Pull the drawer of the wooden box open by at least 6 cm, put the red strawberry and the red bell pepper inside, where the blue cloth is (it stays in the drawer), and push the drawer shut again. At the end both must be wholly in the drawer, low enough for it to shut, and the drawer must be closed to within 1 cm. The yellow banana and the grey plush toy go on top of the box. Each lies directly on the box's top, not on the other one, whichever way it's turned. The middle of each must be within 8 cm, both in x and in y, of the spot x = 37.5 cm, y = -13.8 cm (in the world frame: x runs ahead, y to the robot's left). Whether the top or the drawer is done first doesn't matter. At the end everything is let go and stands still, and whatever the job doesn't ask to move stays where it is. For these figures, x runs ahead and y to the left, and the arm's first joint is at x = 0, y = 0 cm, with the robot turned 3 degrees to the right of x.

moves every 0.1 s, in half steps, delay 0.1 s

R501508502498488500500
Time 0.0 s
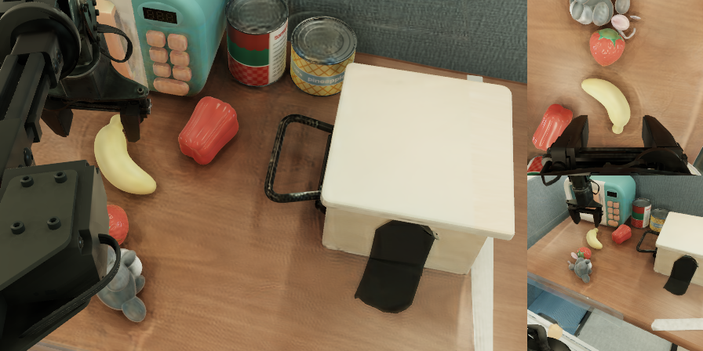C557 R463624343500600509400499507056

R506520508494476499500
R506526510490462498500
R506532510488454497500
R508534508488456497500
R506528508488462499500
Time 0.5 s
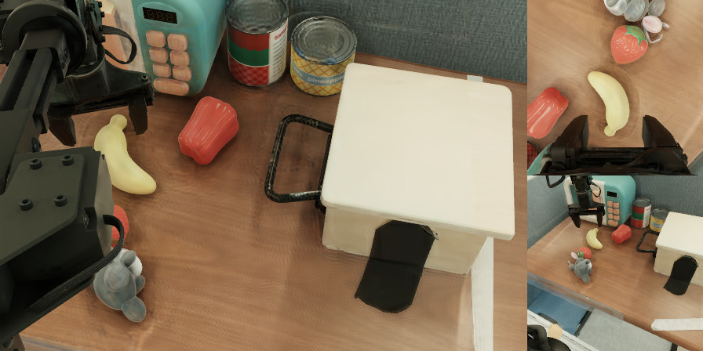C557 R464627345500600506403502474056

R503520507490474500500
R501516504492484500500
R501510502496492501500
R501508502
R502508500
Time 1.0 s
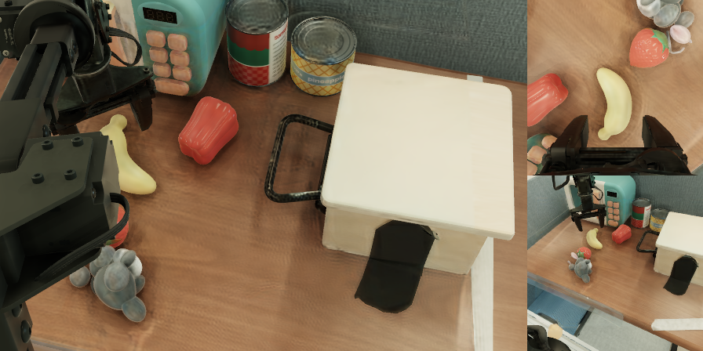C557 R464629346501600502411502455056

R502508500
R502508500
R502508500
R500506500
hold
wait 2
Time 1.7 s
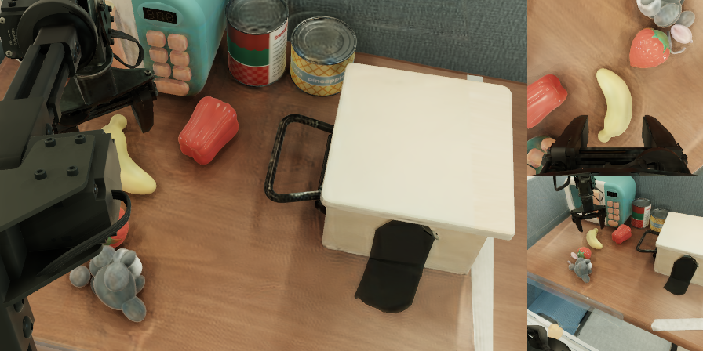C557 R464630346500600501411501455056

R502522499
R503544497
R503554497
R502558492
R501544494
R501530494
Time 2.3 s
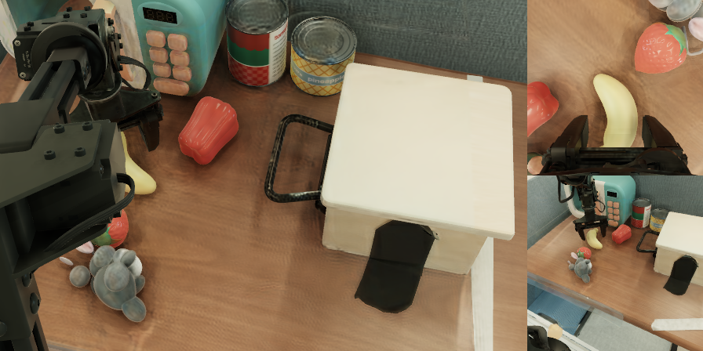C557 R464639346500600501410501456056

R501516496500500498460
R500508498500500498460
R500504498500500500473
R501504496500498500478
R499504496500500500478
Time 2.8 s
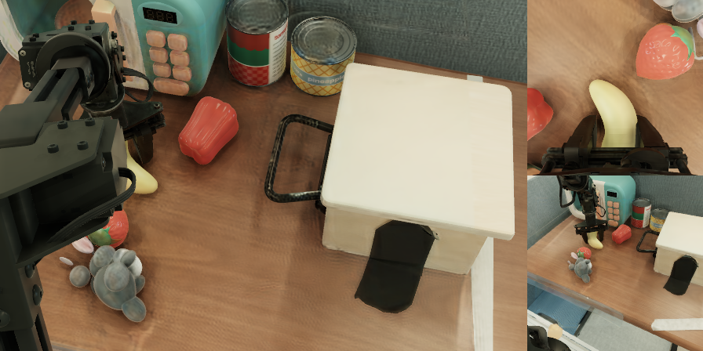C557 R465642346500600501410501456039

R500504498500500500478
R500474502
R499444506
R498428508
R499422512
R500438510
R501460506
R501476502
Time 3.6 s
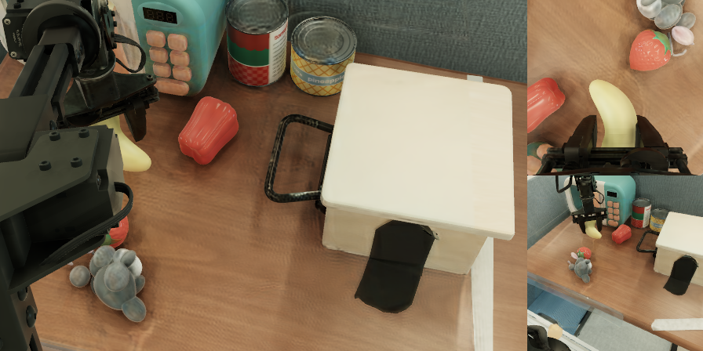C557 R464632346500600498410499455039

R501484502
R501484502
R501486502
R501486504
R501486504
R500490502
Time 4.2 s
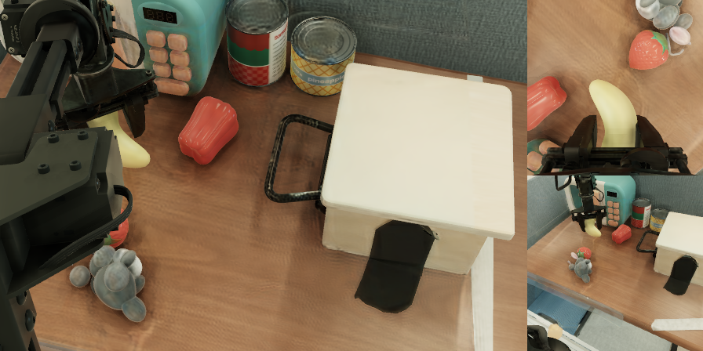C557 R464630346500600499411499455039

R502494500
R502496500
hold
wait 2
R521486499
R543472494
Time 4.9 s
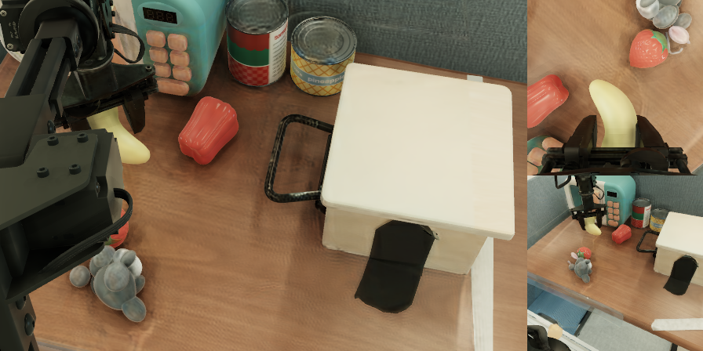C557 R465629346500600499410500456039

R578458492
R606452488
R621452485
R624454486
R624460486
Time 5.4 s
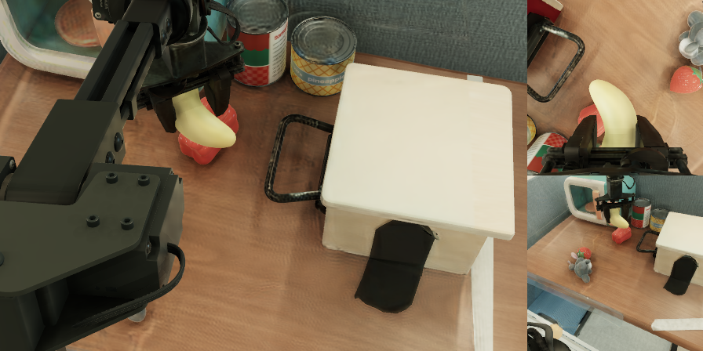C557 R487618344500600499411500455039

R624468486
R627476485
R627488485
R627494485
R624502486
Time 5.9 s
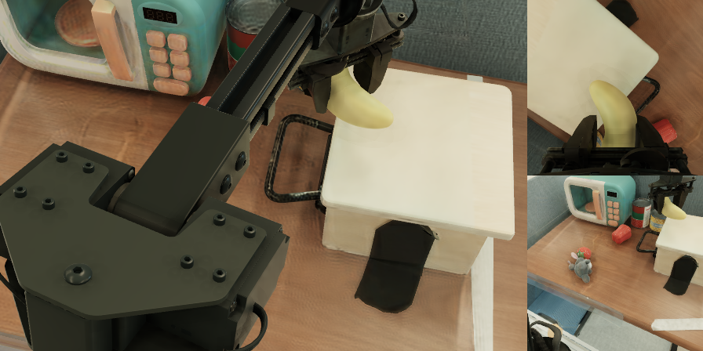C557 R518608340502600502411503455039

R609506489
R597514490
R561536494
R535552498
R511552498
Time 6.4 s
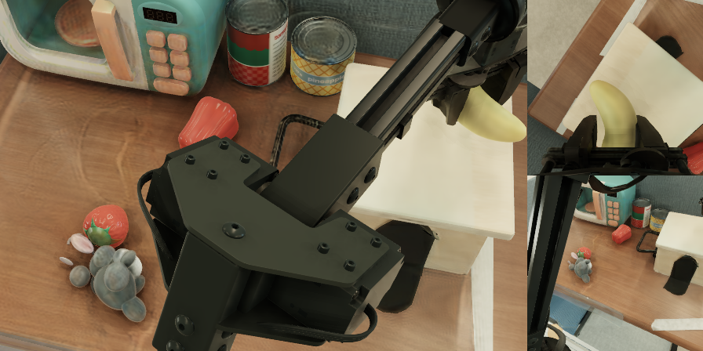C557 R541609337502600501410502457039

R500546498
R494532499
R496518501
R498514501
R498514501
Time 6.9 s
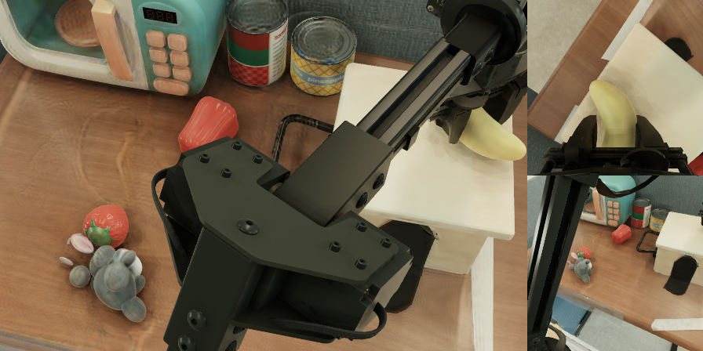C557 R542614337502600501410502457039

R495512503
R495514503
R498512500
R498506500
R498504501
hold
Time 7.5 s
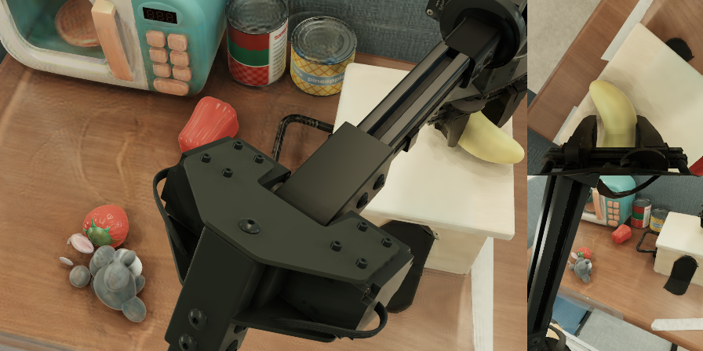C557 R542615337501600501410502457039

hold
hold
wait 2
R502500500500500498518
R502500500500500498518
R500500498500500500514
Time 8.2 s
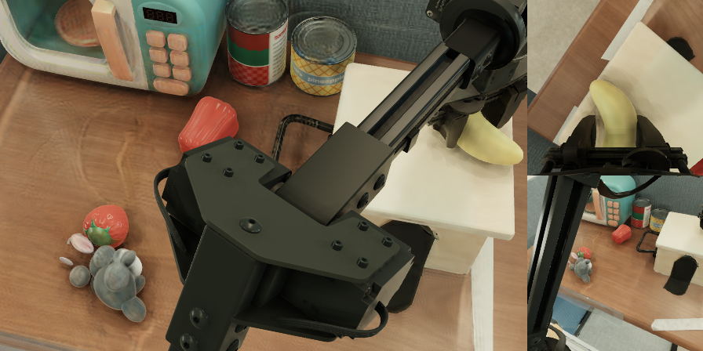C557 R542615338501600501410502457047

hold
hold
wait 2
R496462501
R493428503
R474420498
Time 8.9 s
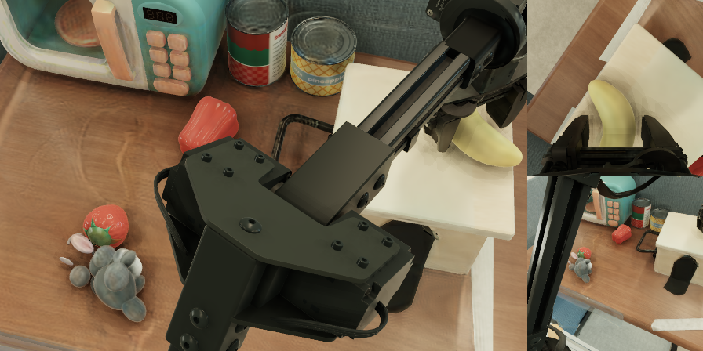C557 R541613337500600499410500457054

R454428493
R415454478500490498500
R384478469500480498500
R371502461500478500500
R370512459502478499500
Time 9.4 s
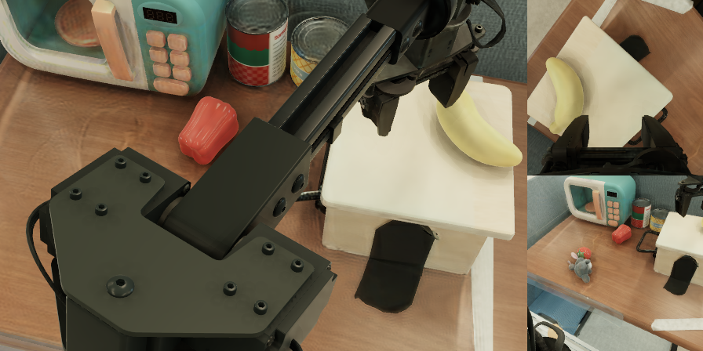C557 R524604332500600499414499449054

R371520455502478499500
R371524455502476500500
R373530456500476500500
R372534458500478498500
R376544458502478499500
